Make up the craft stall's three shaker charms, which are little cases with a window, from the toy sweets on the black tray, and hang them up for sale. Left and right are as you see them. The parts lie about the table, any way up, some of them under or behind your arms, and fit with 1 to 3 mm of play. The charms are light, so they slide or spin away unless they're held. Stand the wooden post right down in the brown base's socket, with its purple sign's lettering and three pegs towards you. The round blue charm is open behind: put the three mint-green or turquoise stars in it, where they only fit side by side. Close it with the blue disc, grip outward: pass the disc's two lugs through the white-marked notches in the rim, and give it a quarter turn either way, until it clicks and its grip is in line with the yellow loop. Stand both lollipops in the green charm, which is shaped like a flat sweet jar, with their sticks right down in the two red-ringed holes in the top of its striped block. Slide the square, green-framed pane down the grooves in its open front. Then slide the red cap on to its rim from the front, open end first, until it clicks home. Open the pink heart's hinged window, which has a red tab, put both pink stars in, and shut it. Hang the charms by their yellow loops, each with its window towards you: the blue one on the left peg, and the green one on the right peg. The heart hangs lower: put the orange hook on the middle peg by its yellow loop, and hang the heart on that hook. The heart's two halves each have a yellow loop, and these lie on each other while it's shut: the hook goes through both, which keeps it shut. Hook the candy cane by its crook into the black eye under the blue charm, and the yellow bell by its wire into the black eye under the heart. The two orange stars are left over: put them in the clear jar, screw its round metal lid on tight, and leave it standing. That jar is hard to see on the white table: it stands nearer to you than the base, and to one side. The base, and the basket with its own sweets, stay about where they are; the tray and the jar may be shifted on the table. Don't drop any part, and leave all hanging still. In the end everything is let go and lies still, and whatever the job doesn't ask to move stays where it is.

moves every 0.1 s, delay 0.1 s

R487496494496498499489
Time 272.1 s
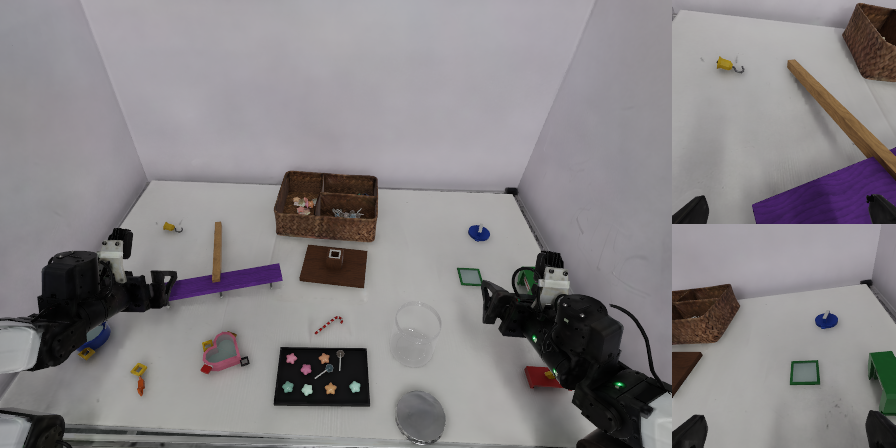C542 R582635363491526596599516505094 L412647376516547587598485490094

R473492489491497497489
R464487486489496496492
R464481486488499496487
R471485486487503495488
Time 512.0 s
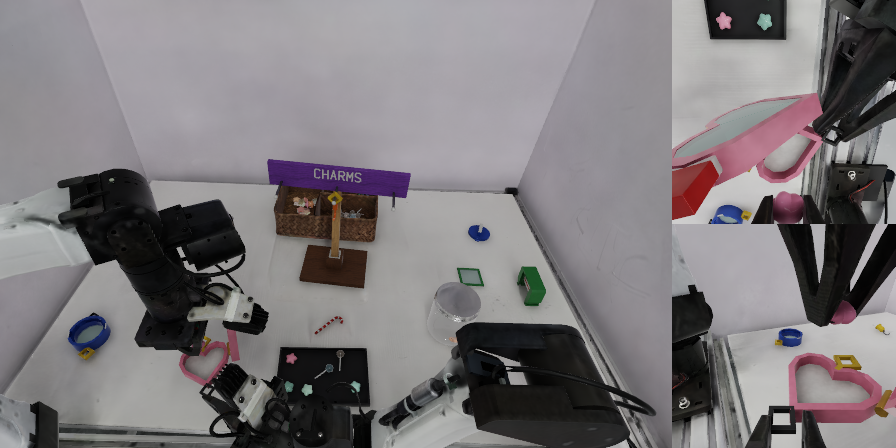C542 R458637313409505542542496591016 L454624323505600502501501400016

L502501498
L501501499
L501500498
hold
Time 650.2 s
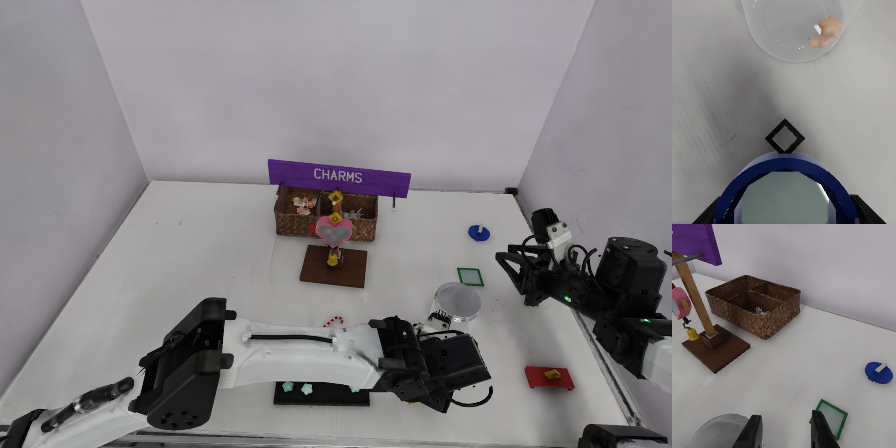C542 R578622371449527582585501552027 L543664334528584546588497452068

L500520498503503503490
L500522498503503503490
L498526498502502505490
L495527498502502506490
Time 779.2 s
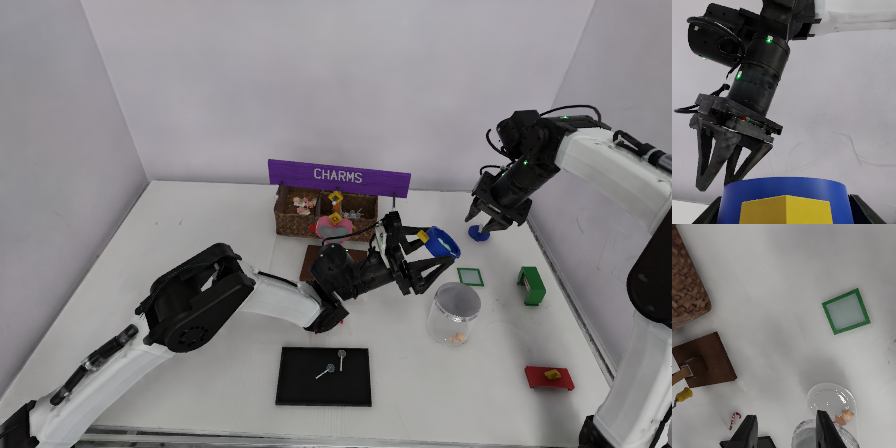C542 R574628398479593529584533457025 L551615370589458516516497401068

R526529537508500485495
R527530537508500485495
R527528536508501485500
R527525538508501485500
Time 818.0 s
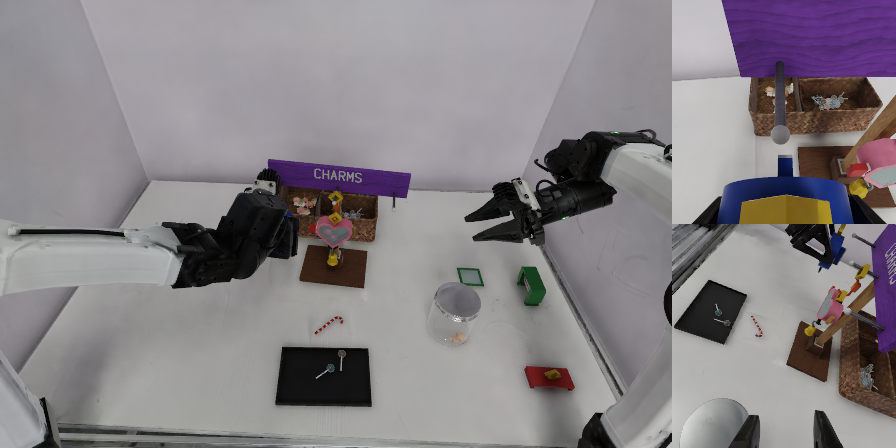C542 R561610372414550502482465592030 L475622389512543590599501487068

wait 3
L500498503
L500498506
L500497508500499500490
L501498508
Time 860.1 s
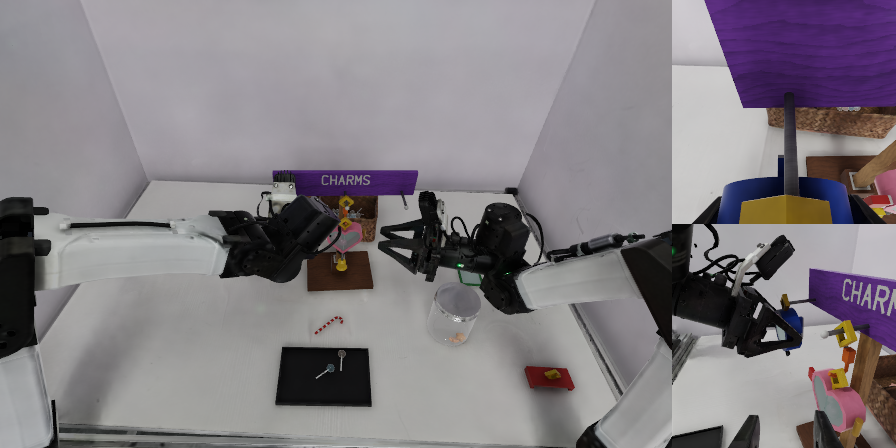C542 R523616373403501523523501597030 L479621386491544589600504508068

L504499504
L504499504
L504499504
L504499504
L504499503
L504499503
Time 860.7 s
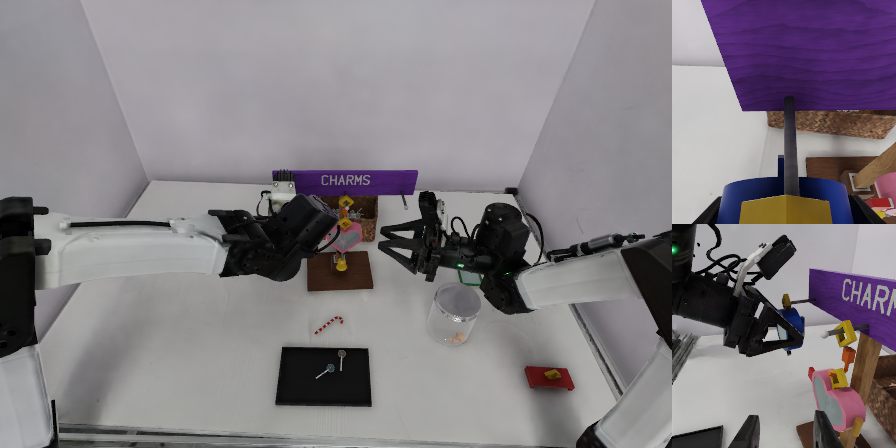C542 R523616373403501523523501597030 L479621386491545589600504508068

L504499502
L503498502
L501498501
hold
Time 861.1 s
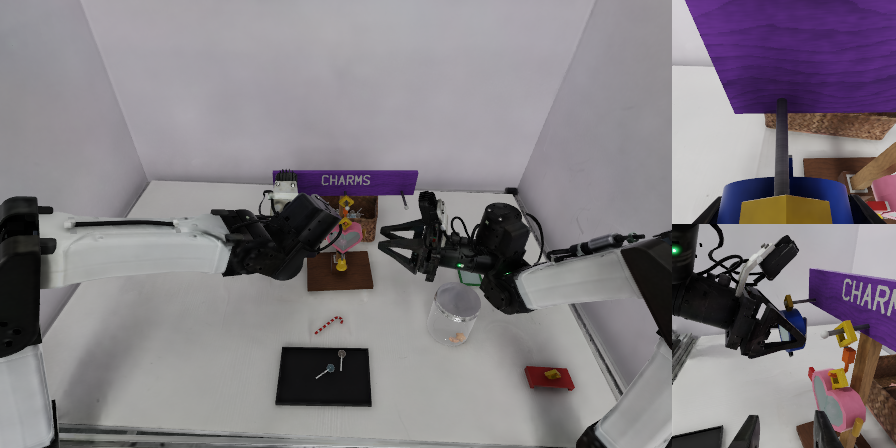C542 R523616373403501523523501597030 L480621387491544589600503508068

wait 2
L499499503501500499490
L499499506
L499500509
L499501509
L500502507
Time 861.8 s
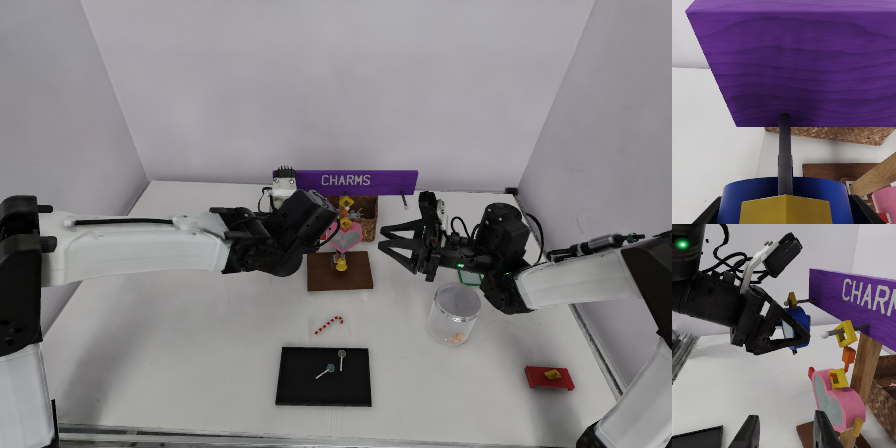C542 R523616373403501523523501597030 L480620389491544590600502509068

L501501506
L501500507
L501499506
L501501506
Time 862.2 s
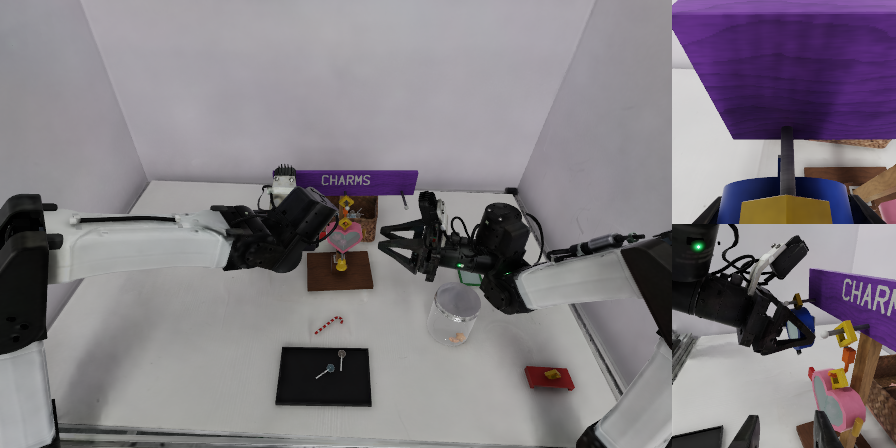C542 R523616373403501523523501597030 L479621391491544589600502508068

L501503505
L502503503
L502502502
hold
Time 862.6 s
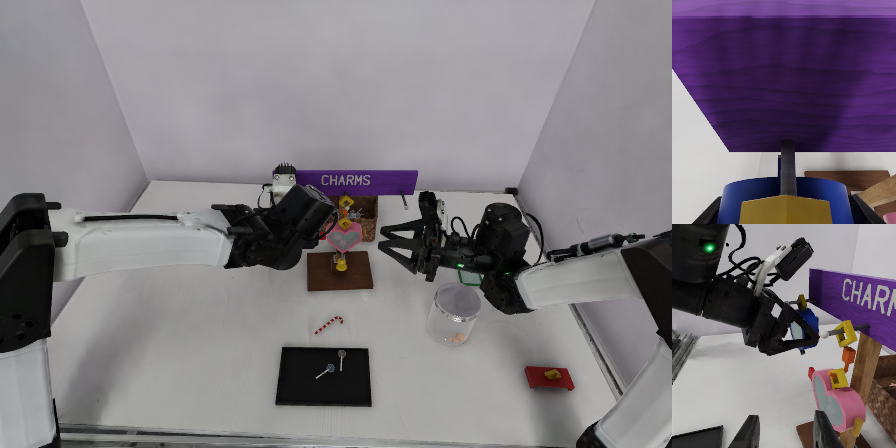C542 R523616373403501523523501597030 L479621393491544589600502508068

hold
hold
L501500500500501500517
L501500500500501500517
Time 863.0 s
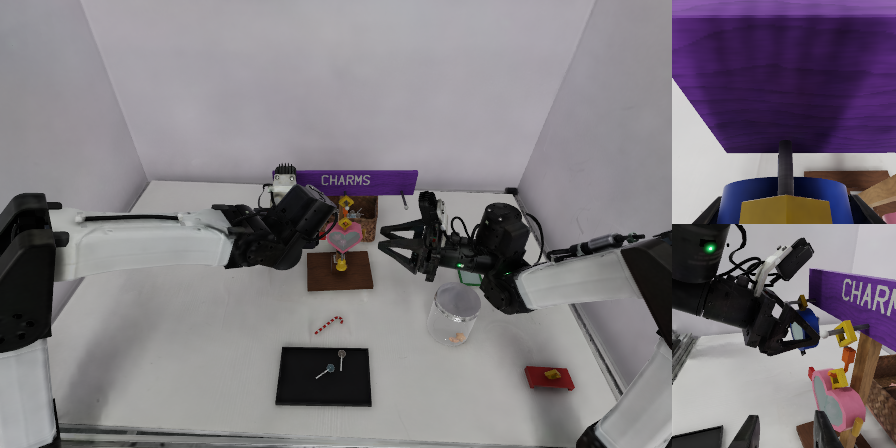C542 R523616373403501523523501597030 L480621393492544590600502508069

L500501500500500500514
hold
L499502499
L499502499
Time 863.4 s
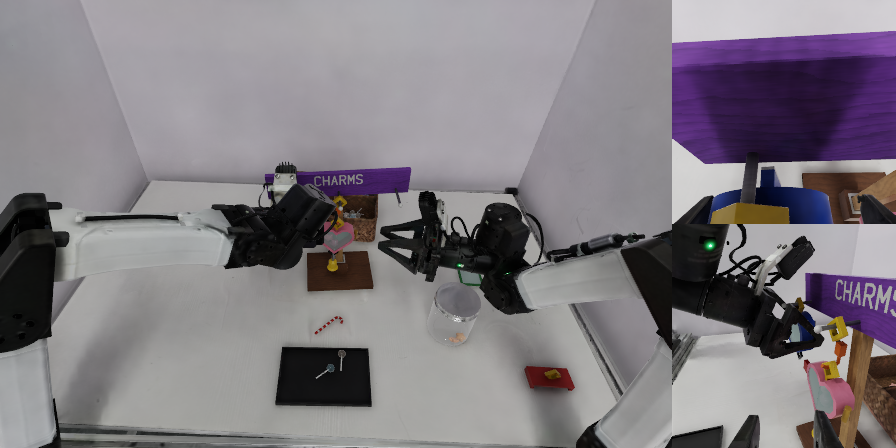C542 R523616373403501523523501597030 L480621393492543590600502508084

L499502499
L499502499
L499502499
L499502499
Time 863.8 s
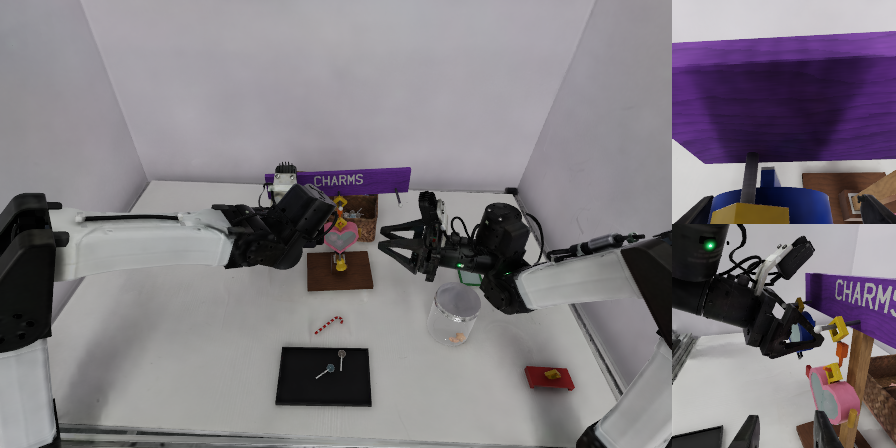C542 R523616373403501523523501597030 L480621393492543590600502508084

L499502499
L499502499
L499502499
hold
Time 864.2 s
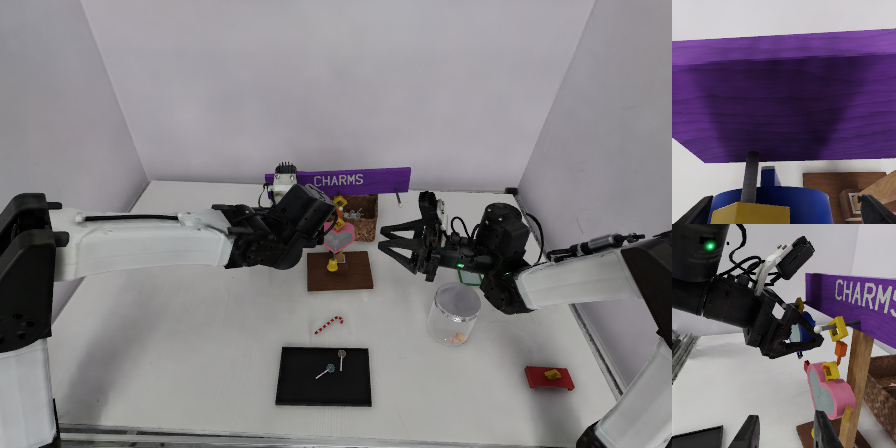C542 R523616373403501523523501597030 L480621393492543590600502508084

hold
hold
hold
hold
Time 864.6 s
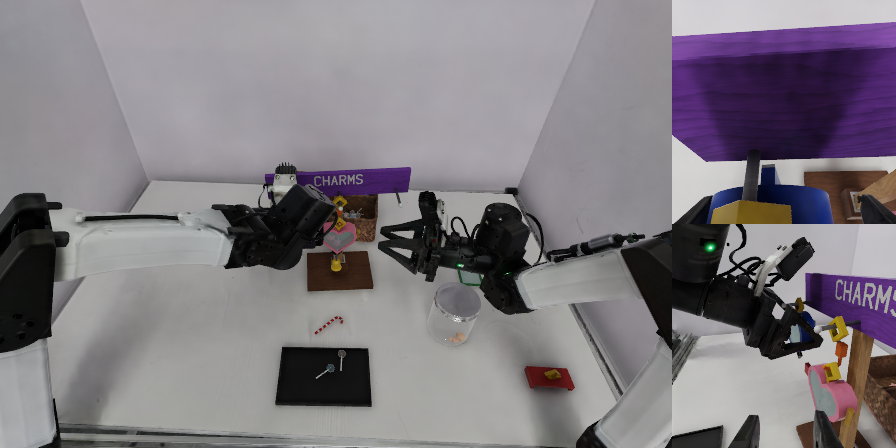C542 R523616373403501523523501597030 L480621393492544590600503508084

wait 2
L497500499
L494499498
L493498493
L493497489500501500500
L493494483
L493489478
L495482473
L496479469
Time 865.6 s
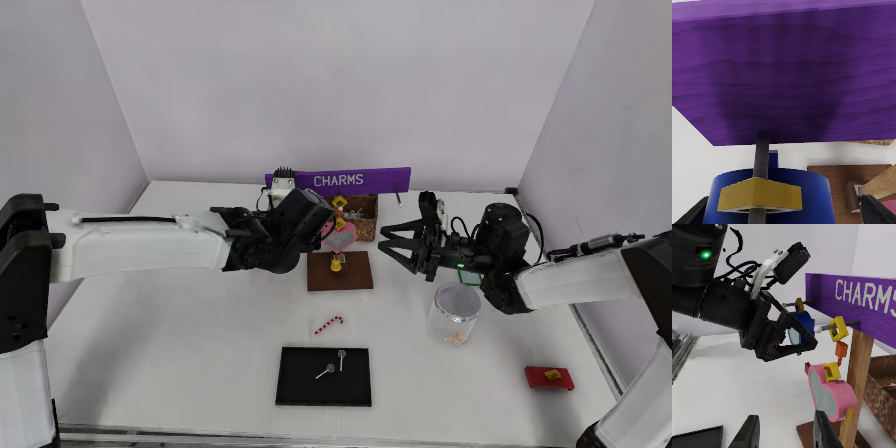C542 R523616373403501523523501597030 L479621390492545589600503507084

L494482472
L491485476
L489487481
L489487483
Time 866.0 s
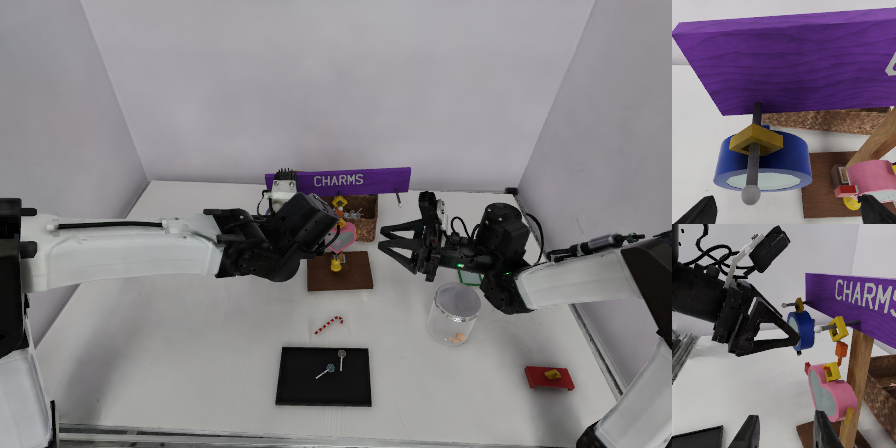C542 R523616373403501523523501597030 L481619383494546589600502506084

L490486485
L490485485
L491483486
L491483486502498499500
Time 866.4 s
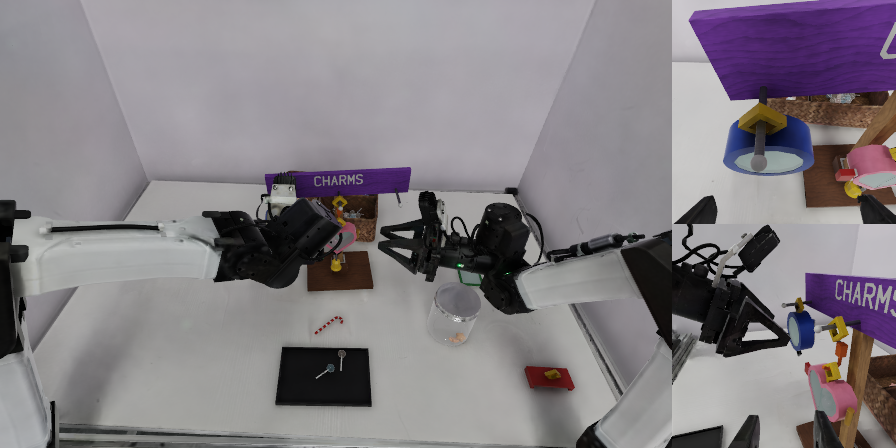C542 R523616373403501523523501597030 L480618380493546588600503506084

L492483488503498499500
L492483491503498499500
L493482494504498498500
L493482496504499498500
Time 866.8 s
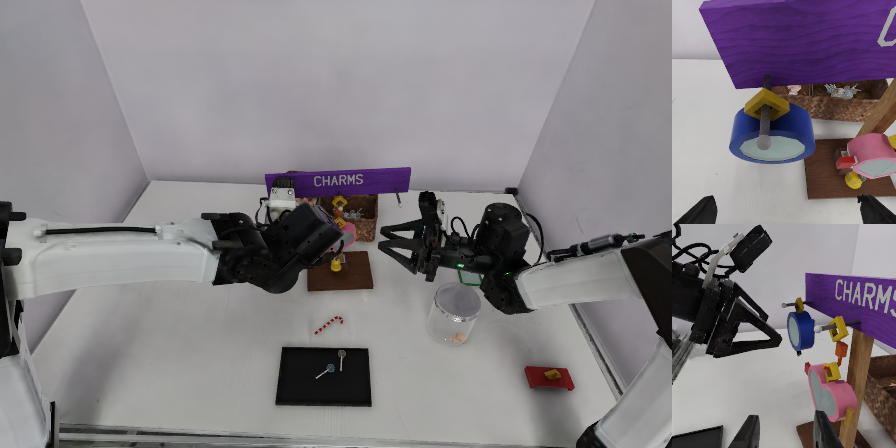C542 R523616373403501523523501597030 L480619378493547588600504506084

L493481496504499498500
L494481496504499498500
L494484497503499499500
L496492498
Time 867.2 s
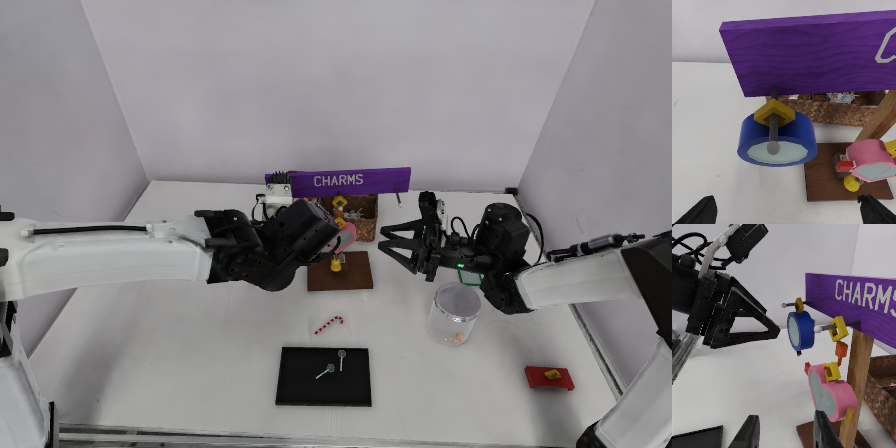C542 R523616373403501523523501597030 L479615377493545589600502507084

L498500499
L500504500
L501504500
L501504500
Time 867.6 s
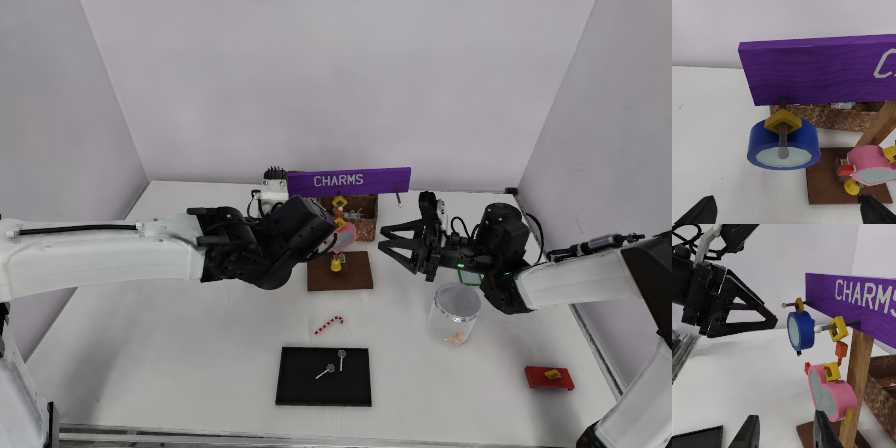C542 R523616373403501523523501597030 L478613377492544590600502508084

L501503500
L501503500
L501503500
L502503500
L502503500
L501503500
L501503501
L501503501
L505516494497500494485
L509529486493501487485
L509531485493501487491
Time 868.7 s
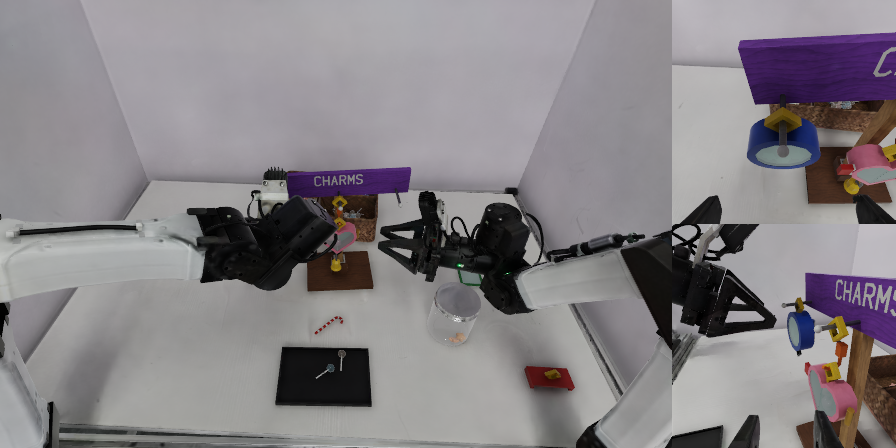C542 R523616373403501523523501597030 L479614376493545589600499508069

L511539481490502483484
L513538481489501478485
L512530485491501480490
L513530484490500478484
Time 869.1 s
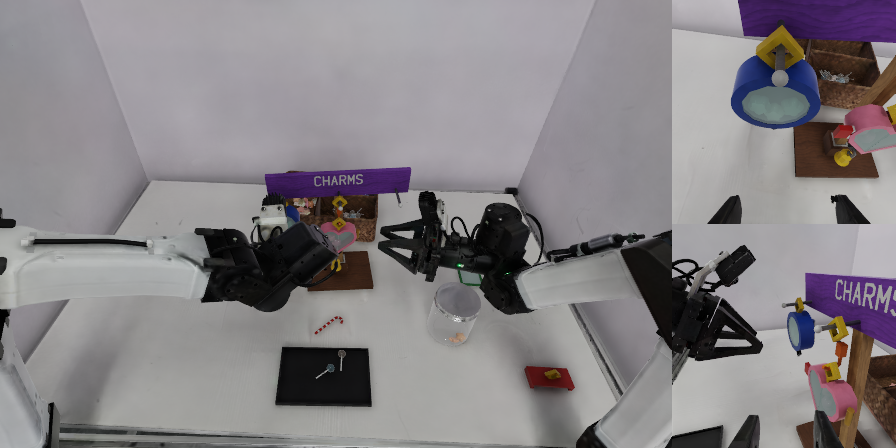C542 R523616373403501523523501597030 L480627370499553584599489509054

L515529484489500475484
L514535486487500472475
L512537488485499471485
L514533493485499469476
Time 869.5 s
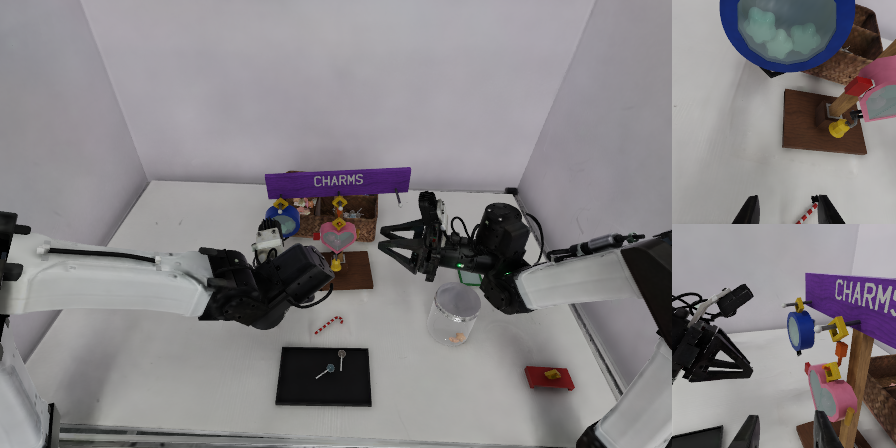C542 R523616373403501523523501597030 L482639366508562578595473512024

L516528498485499468485
L515527504485499468488
L515526508484499469500
L515525511484500470500
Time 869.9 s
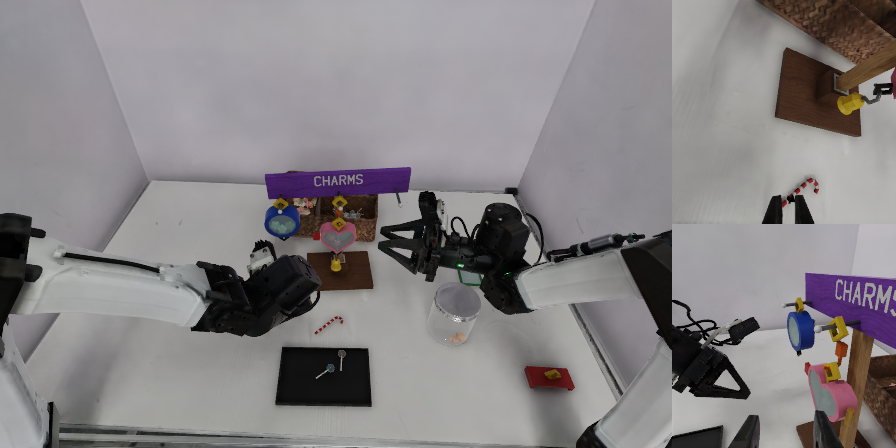C542 R523616373403501523523501597030 L484649366521568570585452521003

L516527513484500472500
L515529513484501475500
L515528513486502478500
L516524513488502481500
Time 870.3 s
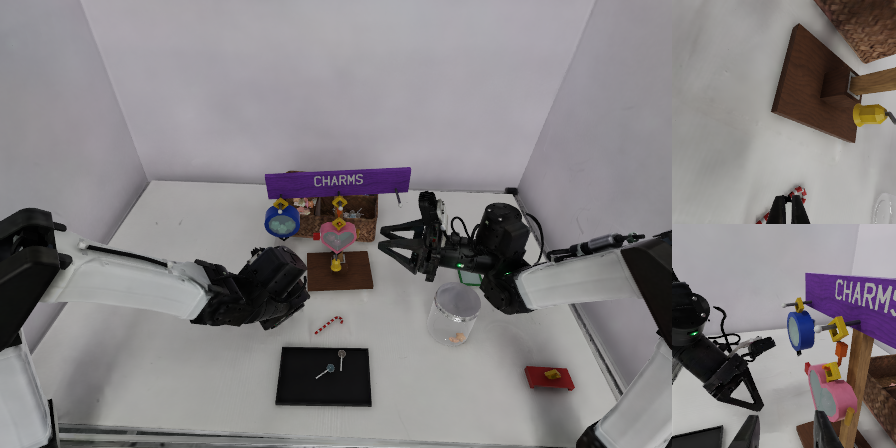C542 R523616373403501523523501597030 L486657371533572561573439532003

L516520513491503484500
L517517513494503488500
L518513514497503490500
L517503512499503491500
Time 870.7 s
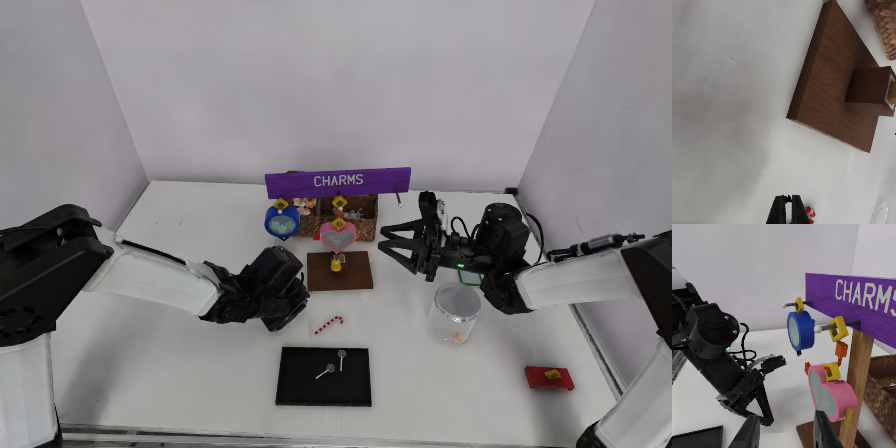C542 R523616373403501523523501597030 L487666374538575554568437538003

L519497515501502491500
L518493517502502491500
L518494518502502492500
L514496514502502493500
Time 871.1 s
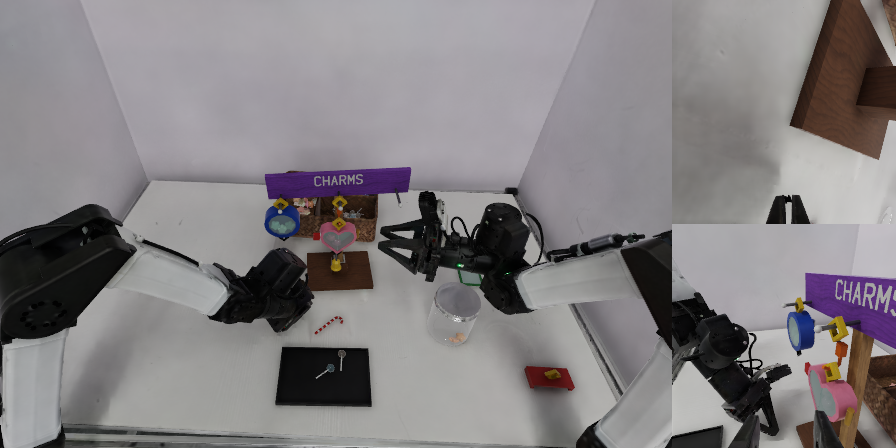C542 R523616373403501523523501597030 L490668376540574554567436538003

L512496512502502494500
L513495512502502494500
L513495513502502494500
L514495514502502494500
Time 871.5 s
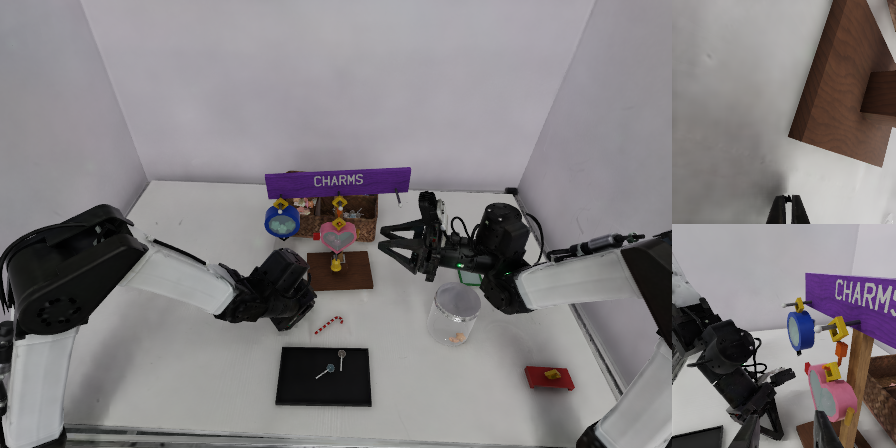C542 R523616373403501523523501597030 L491670378541574554566436538003

L512496514502502495500
L511495512502502495500
L509494510501502495500
L507494507501502496500
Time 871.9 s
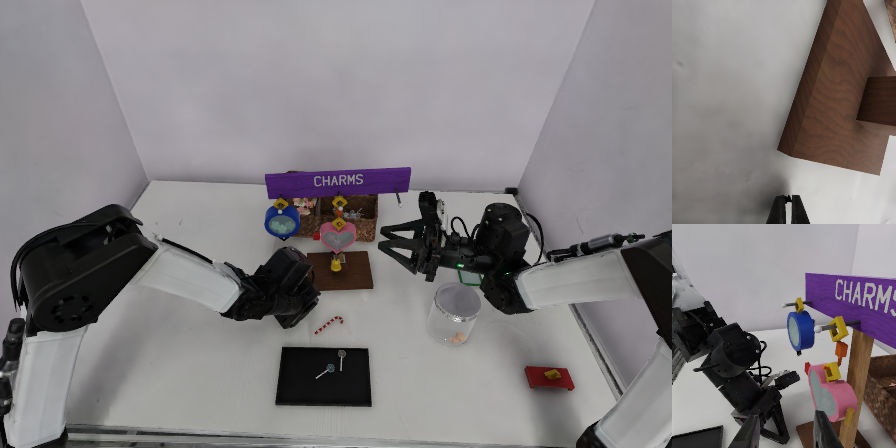C542 R523616373403501523523501597030 L493671380541573554566435538003

L507494507501502496500
L507494506501502496500
L507494506501502496500
L506495505501502496500
L505495504501502497500
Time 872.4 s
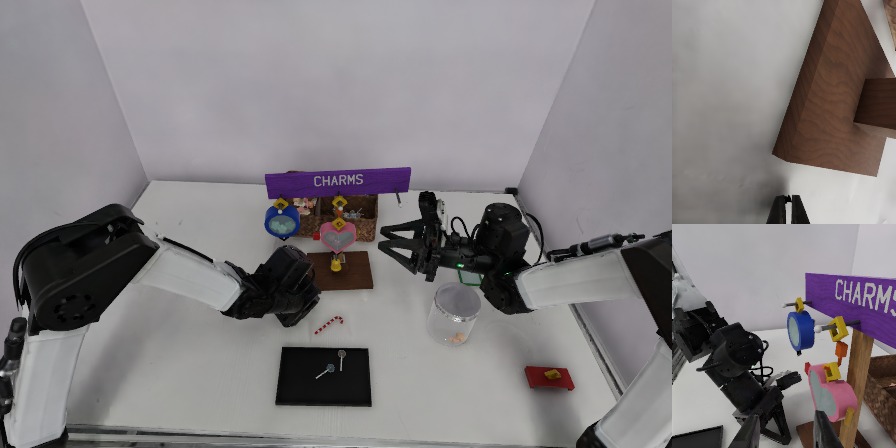C542 R523616373403501523523501597030 L493671381543573554565434538003

L504496503
L503497501
hold
hold
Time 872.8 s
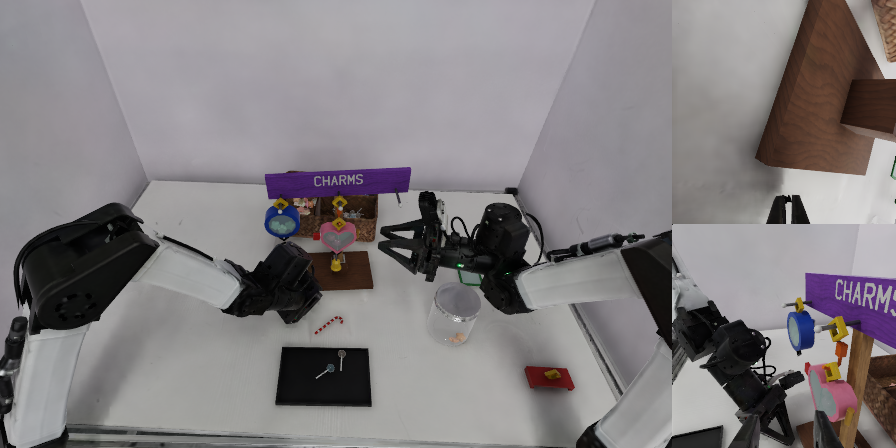C542 R523616373403501523523501597030 L495669382545571554563432536003

hold
hold
L500502503
L502503506
L502503509
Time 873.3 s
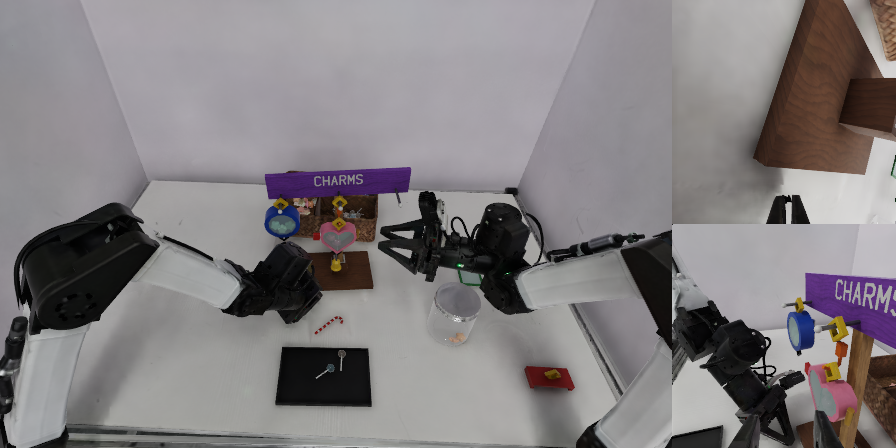C542 R523616373403501523523501597030 L495669382545571554564432536003

L502503510
L499502508
L497501506
L496502505
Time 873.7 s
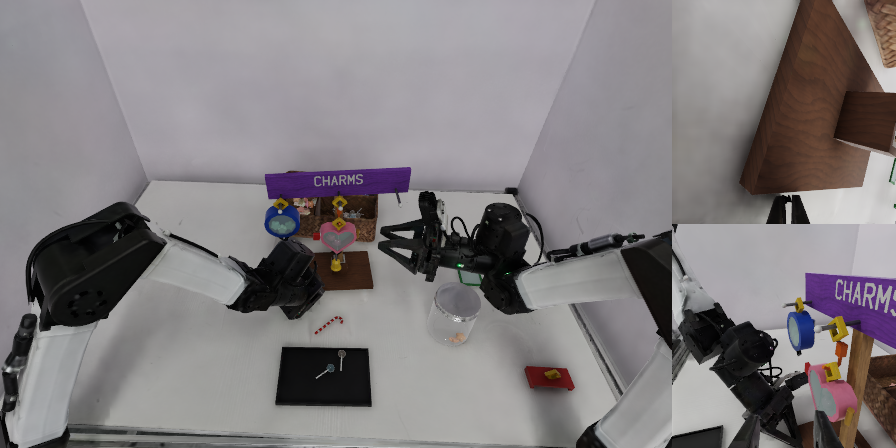C542 R523616373403501523523501597030 L496670385546570555563431536003

L495502505
L495502505
L493502507
L492502508
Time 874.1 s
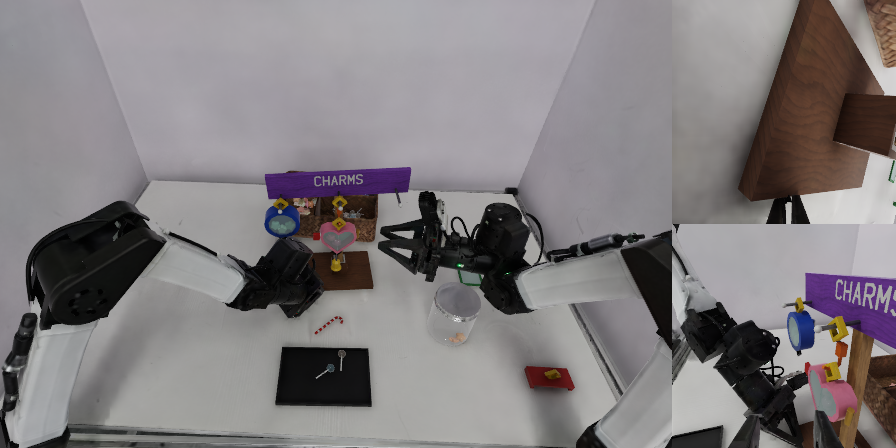C542 R523616373403501523523501597030 L496670385547570553564431535003

L490502510
L489502512501497502500
L488502513501497502500
L487502515501496502500
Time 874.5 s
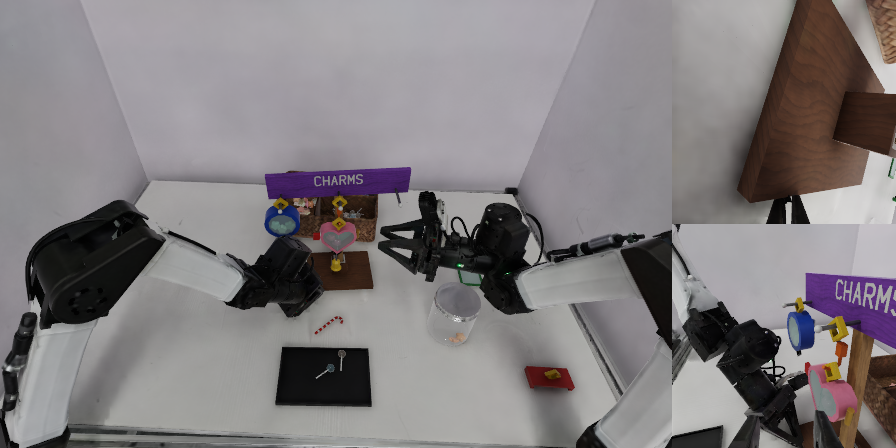C542 R523616373403501523523501597030 L496670385549571552564431534003

L486502516501495502500
L485502517501495502500
L484502518502495503500
L483503519502494503500
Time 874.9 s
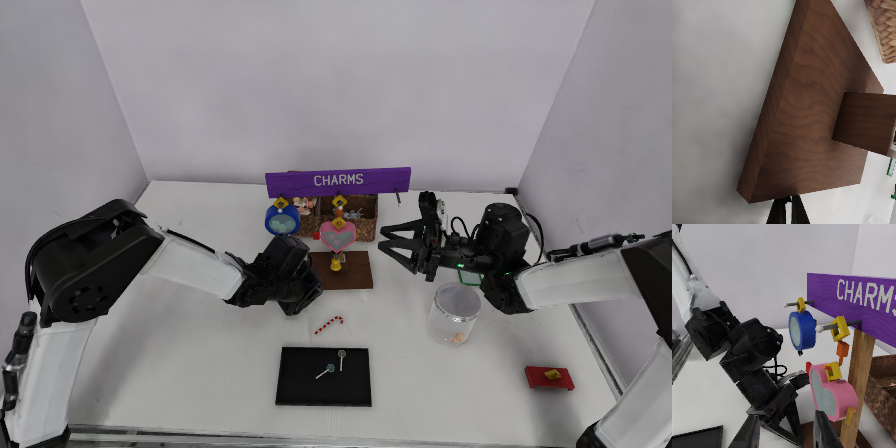C542 R523616373403501523523501597030 L496670386550570551564431534003

L482503519502494503500
L483503518501493503500
L484503516501494503500
L484503515502493503500
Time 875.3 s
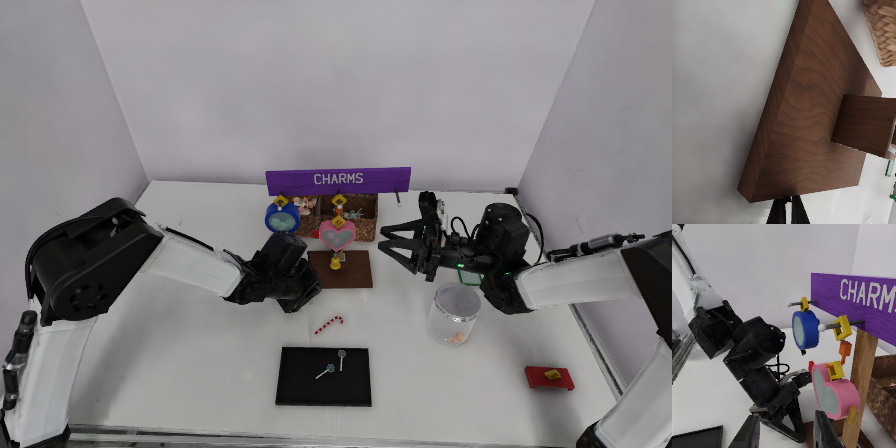C542 R523616373403501523523501597030 L495669387550570550564430533003

L485503514502494504500
L485504514502494504500
L485504514502494504500
L486503513502494503500
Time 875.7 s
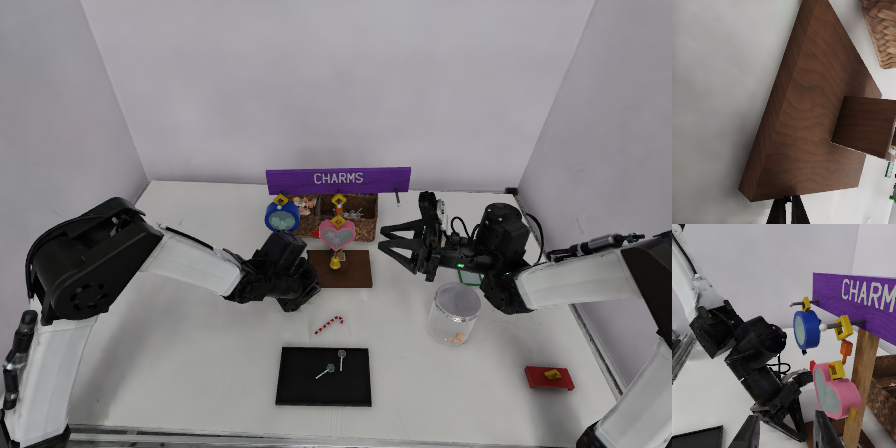C542 R523616373403501523523501597030 L495669388550570551564430533003

L487504510501494503500
L490504506501496503500
L494503502500497502500
L496504500
